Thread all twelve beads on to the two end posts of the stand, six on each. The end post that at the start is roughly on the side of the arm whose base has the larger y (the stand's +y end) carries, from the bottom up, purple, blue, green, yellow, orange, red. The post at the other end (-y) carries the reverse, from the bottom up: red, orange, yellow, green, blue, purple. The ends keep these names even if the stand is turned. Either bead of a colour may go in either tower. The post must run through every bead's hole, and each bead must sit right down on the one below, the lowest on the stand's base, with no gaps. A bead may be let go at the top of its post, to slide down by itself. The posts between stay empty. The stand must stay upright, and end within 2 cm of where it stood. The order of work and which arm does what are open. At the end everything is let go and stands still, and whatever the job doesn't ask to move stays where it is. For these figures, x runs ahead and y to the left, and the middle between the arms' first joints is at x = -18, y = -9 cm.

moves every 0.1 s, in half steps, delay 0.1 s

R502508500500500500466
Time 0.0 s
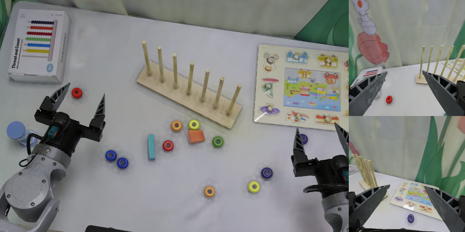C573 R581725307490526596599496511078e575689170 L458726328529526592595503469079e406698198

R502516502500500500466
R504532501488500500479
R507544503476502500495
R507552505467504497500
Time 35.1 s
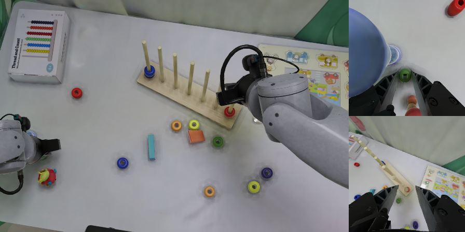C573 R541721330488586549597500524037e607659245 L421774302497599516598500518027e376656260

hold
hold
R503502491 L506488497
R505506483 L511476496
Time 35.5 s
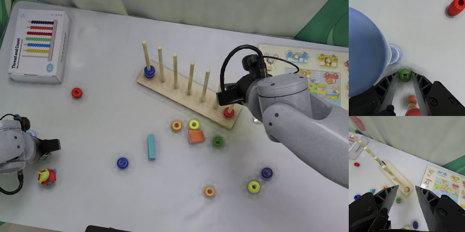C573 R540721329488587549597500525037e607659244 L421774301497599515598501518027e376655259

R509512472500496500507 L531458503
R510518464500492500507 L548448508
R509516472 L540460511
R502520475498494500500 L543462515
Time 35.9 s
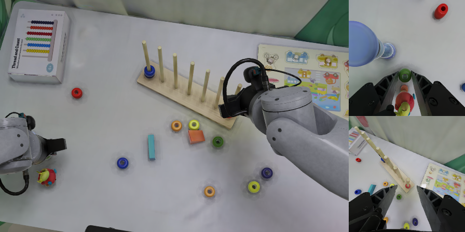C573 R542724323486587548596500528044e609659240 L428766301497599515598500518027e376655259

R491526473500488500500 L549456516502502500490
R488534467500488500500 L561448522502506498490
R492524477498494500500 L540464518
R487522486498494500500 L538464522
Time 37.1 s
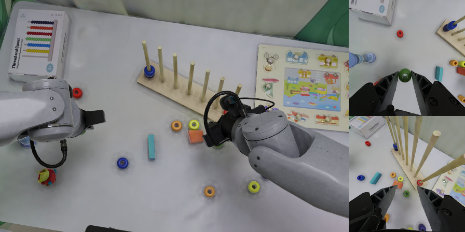C573 R530740316476587544588500548044e607664243 L453743312498599515599500515027e385651277

R472526505500490500500 L538456534
R464530504500488500500 L548448545
R476522502500492500500 L532466533
R476520502500492500500 L530466535502504500490
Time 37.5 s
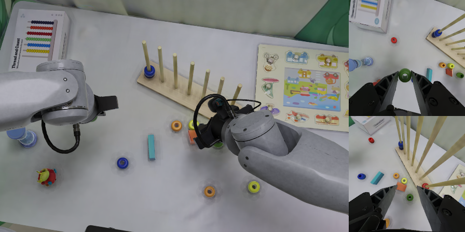C573 R524745316473587542584500554044e604667247 L460735317498599515599500514027e391648284

R473526507500490500500 L537458538
R465530508500488500500 L545448549
R477522506500492500500 L530464533
R477522506500490500500 L530468535
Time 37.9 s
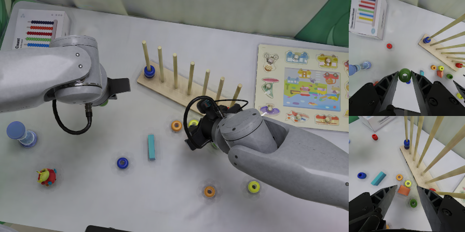C573 R519749317470587540580500559044e602670252 L467728324498599515599500513027e397645290

R473528511500488500500 L538462542502504500490
R467532510500488500500 L545454551
R479520506500492500500 L528468536
R479522506500492500500 L531472537
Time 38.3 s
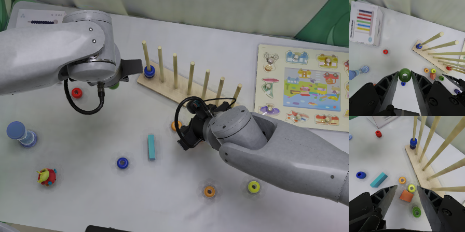C573 R514755318467587537576500565044e598672257 L474722331499599515599500511027e403642295

R478530512500490500500 L538468544
R473534511500488500500 L545464551502504500490e545502529
R481524509500492500500 L533474537e532506519
R487520506 L529486529
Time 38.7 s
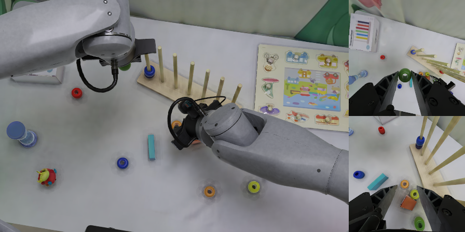C573 R509760320465587535571500570044e595674260 L480716340499599516600500510027e410641299

R489520506502496500500 L527490528
R489520504 L527490526
R490516504 L522492521
R492512503500498500500 L519494517
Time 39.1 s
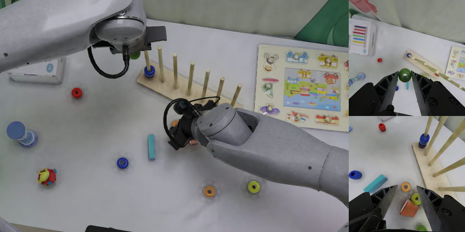C573 R507764321464587535570500572044e593676262 L485715345499599515600500510027e415642301

R494510503 L514496512
R496508503 L512498508
R496508503 L512498508
R498508502 L512498508
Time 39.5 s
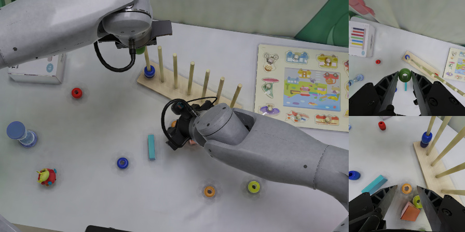C573 R506766321464587535569500572044e591677263 L487715347499599515600500510027e418642303

R498508502 L514500508e513514506
R496508503 L514500508e513516506
R496504503 L511500504
Re499510494 L505498503
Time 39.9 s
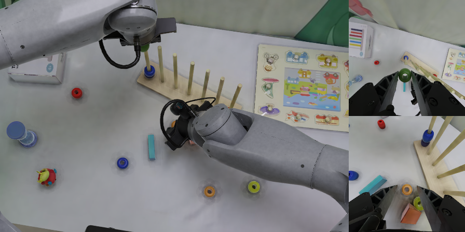C573 R506767321464587534569500572044e591678264 L489715348499599515600500510027e420643303

Re501508494
hold
R505500503
R505500503
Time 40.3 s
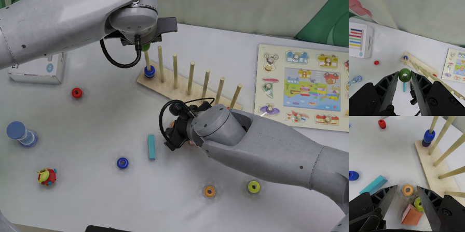C573 R505767321464587534569500572044e591679263 L489715348499599515600500510027e420644304

R503498504
hold
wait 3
R500504500 L499500506
R502508500 L500502510
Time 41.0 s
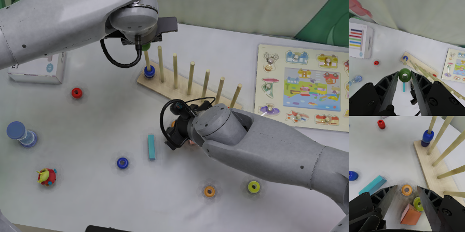C573 R506767322464587535569500572044e591679263 L489715349499599516600500510027e421644304

R500510498 L500504512
R499510496 L501504508
R497508494 L499504508
R497506494 L500504510
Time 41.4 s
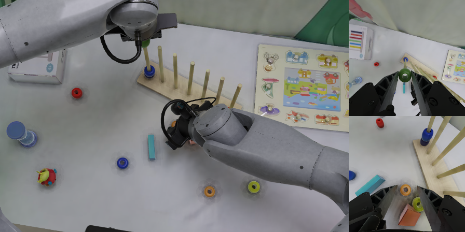C573 R506768322464587535569500572044e590679263 L489715351499599516600500510027e421644304

R497508496 L500506512
R500506498 L501506506
R499508496 L499508504
R497508496 L499510508
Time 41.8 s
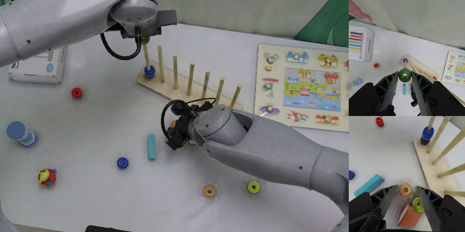C573 R506769322464586535569499572044e590680263 L489716353499599516600500510027e422644304

R497510494 L499512504
R497510494 L500512500
R497510494 L500514500
R497510496 L500516500
